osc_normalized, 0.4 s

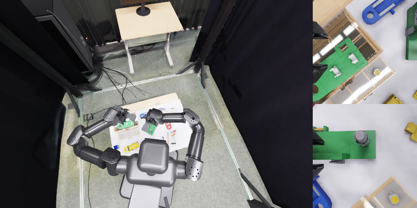R 361 46 118, 0 -2 -100, 35 94 -1, 29. L 359 275 180, -3 -8 -100, -94 35 0, 43. Camera 66 -6 1294, 38 2 -92, 8 -100 2

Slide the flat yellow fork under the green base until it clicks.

[0.047, -0.035, 0.136, 0.014, 0.018, -0.023, 0.43, 0.000, 0.000, 0.000, 0.000, 0.000, 0.000, 0.16]
